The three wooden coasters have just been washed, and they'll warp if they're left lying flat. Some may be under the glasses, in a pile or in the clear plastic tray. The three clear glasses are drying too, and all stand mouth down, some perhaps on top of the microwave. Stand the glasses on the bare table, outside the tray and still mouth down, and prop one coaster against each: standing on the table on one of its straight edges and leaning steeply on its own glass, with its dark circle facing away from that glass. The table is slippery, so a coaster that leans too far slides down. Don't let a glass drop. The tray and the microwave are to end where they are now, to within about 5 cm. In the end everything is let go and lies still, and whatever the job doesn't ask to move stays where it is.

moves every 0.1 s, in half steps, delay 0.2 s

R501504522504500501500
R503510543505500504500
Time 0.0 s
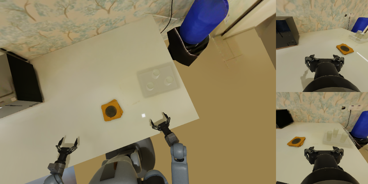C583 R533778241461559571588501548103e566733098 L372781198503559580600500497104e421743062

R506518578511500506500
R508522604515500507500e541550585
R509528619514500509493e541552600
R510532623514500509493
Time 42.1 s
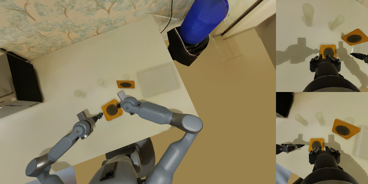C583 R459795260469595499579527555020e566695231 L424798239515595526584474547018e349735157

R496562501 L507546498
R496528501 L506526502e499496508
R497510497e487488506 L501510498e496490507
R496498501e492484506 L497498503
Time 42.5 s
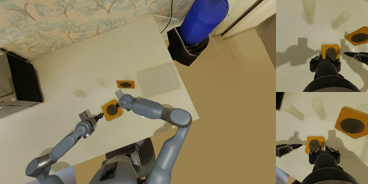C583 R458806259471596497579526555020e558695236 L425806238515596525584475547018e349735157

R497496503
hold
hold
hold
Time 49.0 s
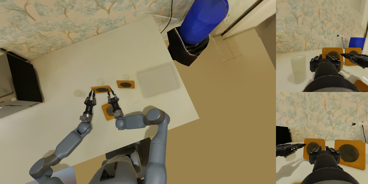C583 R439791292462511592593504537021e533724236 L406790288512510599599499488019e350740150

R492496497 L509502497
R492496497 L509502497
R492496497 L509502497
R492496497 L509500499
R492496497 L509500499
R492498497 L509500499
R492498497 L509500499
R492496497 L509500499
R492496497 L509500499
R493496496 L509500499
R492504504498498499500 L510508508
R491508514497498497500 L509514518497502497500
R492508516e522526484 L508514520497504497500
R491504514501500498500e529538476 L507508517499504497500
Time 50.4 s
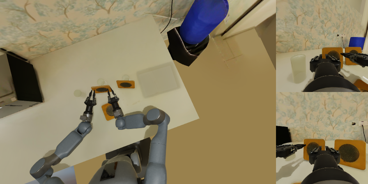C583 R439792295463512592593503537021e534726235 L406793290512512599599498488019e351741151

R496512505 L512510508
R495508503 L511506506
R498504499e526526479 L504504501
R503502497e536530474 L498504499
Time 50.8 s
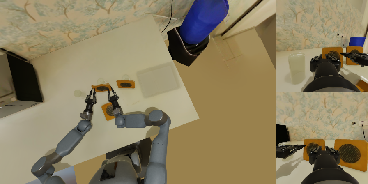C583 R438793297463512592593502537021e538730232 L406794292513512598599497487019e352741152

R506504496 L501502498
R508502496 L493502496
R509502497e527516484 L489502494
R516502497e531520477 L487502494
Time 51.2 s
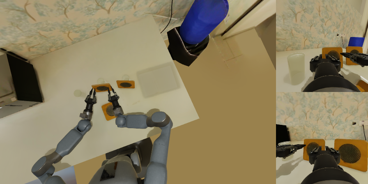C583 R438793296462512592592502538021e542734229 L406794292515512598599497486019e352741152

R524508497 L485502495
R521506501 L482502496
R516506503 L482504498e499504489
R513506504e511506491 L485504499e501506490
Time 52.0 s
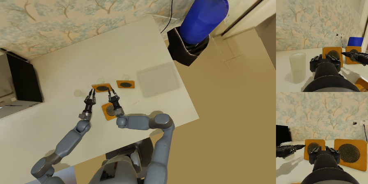C583 R440793295461512591592503539020e545736226 L406794291516512598599497485018e351741150

R507502504 L491500501
R504502501 L494500500
hold
hold
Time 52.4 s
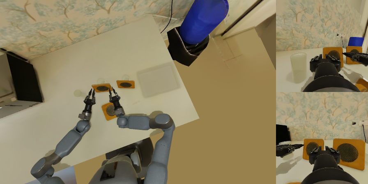C583 R441794296462512592593502538020e546736226 L405794291515512598599497485018e351740149

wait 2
R511492480 L497494478
R520484460 L494486456
R518488447496498501500 L501484448
R514490446494496500500e544516468 L511486449497500497500
R512494458482496496500e551504473 L515492454483498494500
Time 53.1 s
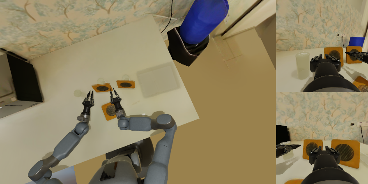C583 R445791289462513592593502538020e551735224 L402792283513513598599497487018e347737144

R513502468470496494500 L518496459472498491500
R506490470462492494500 L528488459464496488500e482476473
R508492465456490492500 L532488454458494486500e487480477
R508488463454490491500 L540488450457494484500
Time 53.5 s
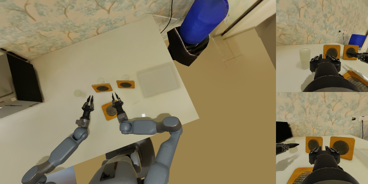C583 R449794282462534586592505539020e560732222 L403794275510532594599490492018e344733140

R508490463454490491500e542458495 L535492451456494486500
R507486466456490492500e536466493 L534486454458494486500
R511492466455490489500 L530488453458494488500
R512490470457490490500 L530490455458494488500
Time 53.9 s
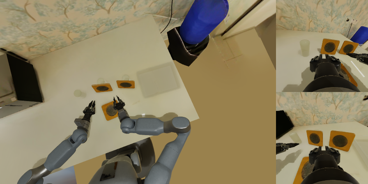C583 R452795274461565565590512542020e568722222 L408796263510562578598479505018e342730139

R513490473457492490500 L531490458458494486500e511514529
R515494473455492489500 L528492459458494486500e513516536
R516494478457492490500e491478516 L525494458456492487500
R517498480458494488500e483478520 L520498460455492489500
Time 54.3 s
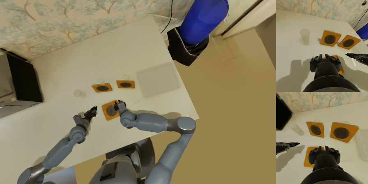C583 R456795264465589530588520543020e569715225 L415796250515586548594473520018e344730147

R516502478456494487500 L519498462458492488500
R508502488463494490500 L513504473463492490500
R508506496471496492500 L508508484469494492500e503474549
R502528494483498494500e473478523 L509528492482496496500e498474533
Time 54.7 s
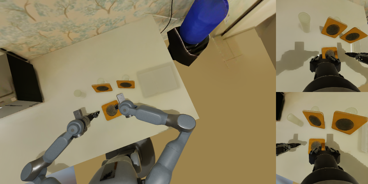C583 R458796258471596503587526541020e566711228 L419796242520595524591473532018e346730154

R497546497e481492513 L506544500
R492554491 L515552494
R490550492 L513550498
R494530494 L506530500e502498507
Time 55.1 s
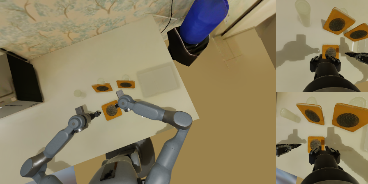C583 R458803257473596496588527540020e562709231 L421803240521596517590474536018e346729160

R497510497e496492505 L503510499e497490508
Re498486506 L499498504
hold
hold
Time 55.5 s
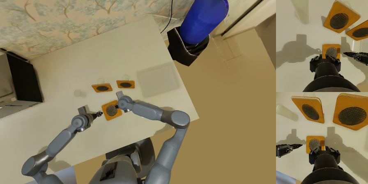C583 R458807257473596495588526540020e560710232 L422807240521596516590474536018e347730160

hold
hold
hold
hold
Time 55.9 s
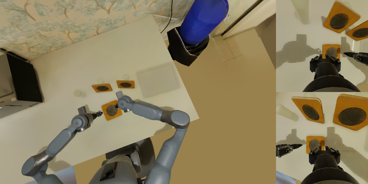C583 R457807257473596495588527540020e559711232 L422807240521596516590474536018e348730161

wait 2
R496518507 L498518512
R491536516 L497536522
R492546516 L495544522
R494544517499502497500e469494517 L494544517498500499500
R496530511e475478519 L497532509e501496509
R501516509 L497520501e497488508
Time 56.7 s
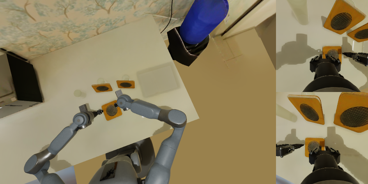C583 R454815259473596495588527540020e556712234 L422814245521596517590474535018e349731162

R501510504 L499510502
R500512500 L499510502
R495510496e483476513 L508508503
R490506492e480470516 L513504504
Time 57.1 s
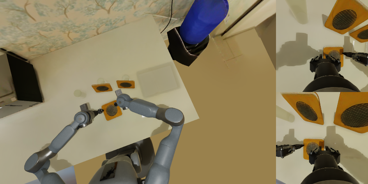C583 R454817261473596495588526539020e553709236 L421818246521596517590474536018e350731164

R490502492 L516502503e503494516
R488502492 L513502504e501490515
R489498490 L512498502
R491494489e488474511 L513494498
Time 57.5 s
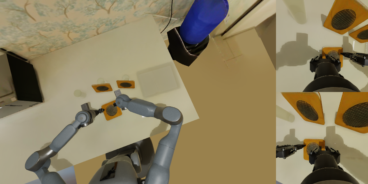C583 R453818261474597496588525539020e550705238 L423818247520596517590475536018e350730166

R491482489e490464511 L513484498
R491474489 L513474498
R490464492 L512464502
R490462491 L512458502
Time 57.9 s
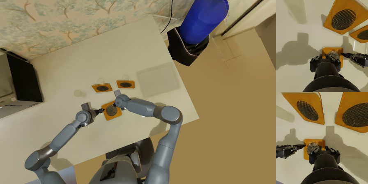C583 R453815260475597496589525539020e549701239 L423815247520597516590476537018e350729167

R490474492 L511470504e492484504
R490488492e497488503 L512486502e495488503
R492496491e497492503 L513494498
R490496492 L513494500
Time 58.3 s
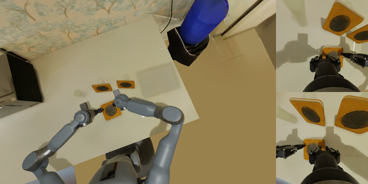C583 R453811260475597496589525539020e550699239 L423812247520597516590475537018e349727167

R490496492 L513494500
R490496492 L513494500
R490496492 L511496499
R492496493 L511496499
R492496493 L510496501
R492496493 L510496501
R492496493 L510496501
R492496493 L510496501
R492496493 L510496501
R492496493 L510496501
R482484496509498505500 L501484503510502501500
R473472499518498510500 L492470506519500506500
R460456499528496516500 L480456504530500512500
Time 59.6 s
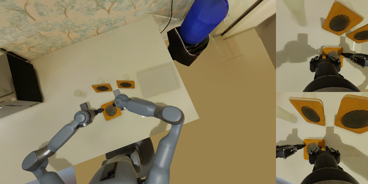C583 R451810261473596501588525540020e551698239 L421810248518596521590476536018e347725165

R451448503537494521500 L472446503539500515500
R449452496534494520500 L470454496535500516500
R454464491527494515500 L475464494529502514500
R436466496532494517500 L458464499534500513500
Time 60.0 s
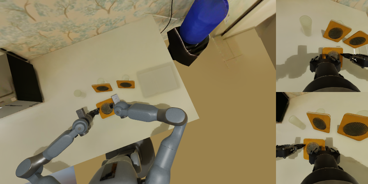C583 R443801264462590522585524548020e553698238 L413801250507590543592478532018e342722156

R419464496539494521500 L439462499539500517500
R407470488541492522500e460552506 L426468494542498520500e478486413
R404476491541494522500e450564505 L424474494542498520500e485486413
R402478491541494522500 L422478493542498520500
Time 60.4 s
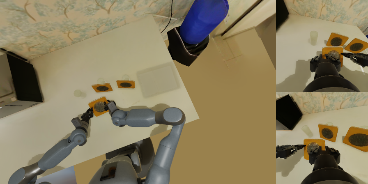C583 R428793267449573545580520557020e548703239 L399793252494574567595483528018e338718143

R401478493541494522500 L422478495542500520500
R410488500540494520500 L430490500540500520500
R417496504540494520500e437572487 L434500508538498519500
R431510517536494518500e448576479 L449514521535498516500
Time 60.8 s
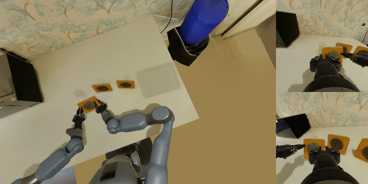C583 R409787268438546563576513564021e536715239 L380787253482546587596490526019e336716131

R442524527532494517500 L458526530532500517500e522558505
R458524530528494511500 L474528534527502515500e525562508
R469526523520496509500 L482532528518500510500
R480514510511496506500e492538480 L496516518509500505500
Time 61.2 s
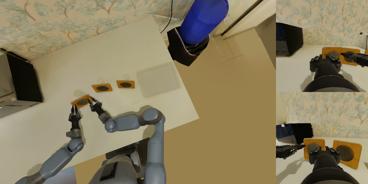C583 R398789274432522570573505568021e526726236 L370790258476521595597495525019e338722130

R489508496e504524487 L503506505
R494502492 L509496503
R494500492 L509496503
R494500492 L509496503
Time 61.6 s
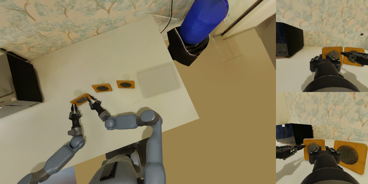C583 R396791277431517571572504569021e523731233 L368792260475518595596496526019e340727131

R494500492 L509496503
R494500492 L509496503
R496500492 L509498503
R496500492 L509498503
R496500492 L510498501
R494500492 L510496501
R494500492 L510496501
R494500492 L509496503
R491506501499500502500 L505502510502504501500
R487512508 L500506519499506502500
R485514508497500503500 L498506520
R487510506e502530482 L498504518499504502500
R491510501e507532479 L504506514
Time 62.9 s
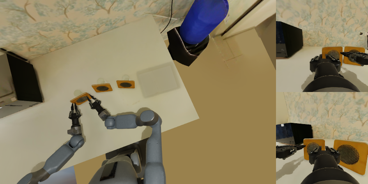C583 R395793279432517571573506568021e523734232 L366794263477518595597497524019e340727132

R494512498 L508506509e510520495
R500508500 L506504502e508516488
R504504499 L499502496
R505504497e514514490 L499502496
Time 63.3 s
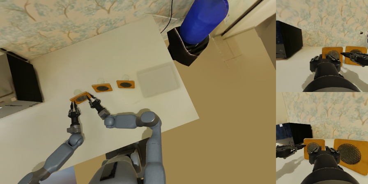C583 R394794280432517571573506569021e524737230 L366794264477518596597498523019e341728131

R509504499e516516489 L498502493
R514504503 L494502492
R517504506 L491502489
R518504508 L487502487e502502482
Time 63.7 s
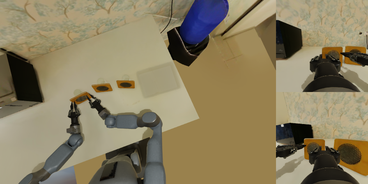C583 R395794279430517570572507570021e526738229 L366794263478518596597497522019e341728130

R518504510 L487504489e504506482
R517504512e511510491 L488504492
R515504511e509510492 L491504495
R515508511 L491504497
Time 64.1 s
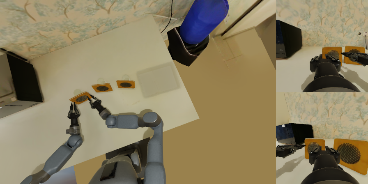C583 R395793279430516569571507570020e527738229 L366794262479518596598497522018e341729128

R513506511 L489504496
R513506511 L489502496
R513506511 L491502497
R510506509 L494502498
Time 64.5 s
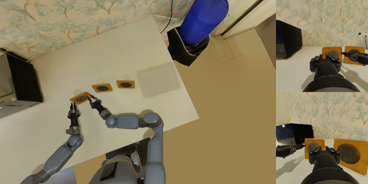C583 R396794279430517570571507570020e528739228 L365794262479518596598497522018e341729128

R506504506 L496502499
R505502504
hold
hold
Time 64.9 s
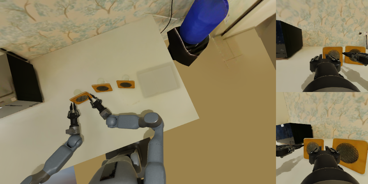C583 R397794280431517570572506569020e528739228 L365794262478518596597497522018e341728127

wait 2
R513494487 L504496489
R528488473 L506492477
R551478454500502500506 L516488465500500500504
R570470441500504500506 L522486459
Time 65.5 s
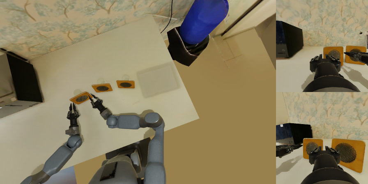C583 R400793278432517571573506568020e533738228 L364794260478518596597498523018e340727126

R586468438497506501524e587502474 L530484449501502498515
R595468441497510501522e592506465 L530480442501502498513e499484460
R602470445497512501535 L536484442501502498535e501490458
R599466444497510501524 L539484446501500498529
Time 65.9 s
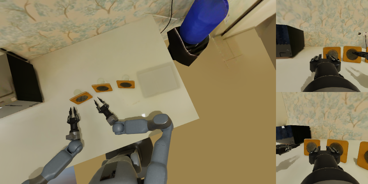C583 R422786267438517576578505562046e549736224 L368790248477518596597499523036e339723121

R593470449497510501532 L537486453501500498538
R586472451497508501521e575496453 L534488461501502498524
R561480463497506501520e559502456 L527492469499502497525
R544488475497506501511 L521492475499502497515
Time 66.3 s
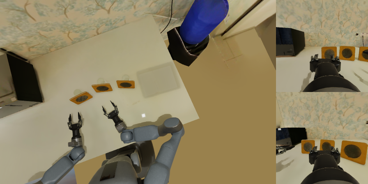C583 R441781259444517581582506556082e563735218 L374788239477518596597498523078e339721116

R517488487501502503506 L513494487500502500509e505502485
R504498495 L508498496e506508487
L506498500
L506498500
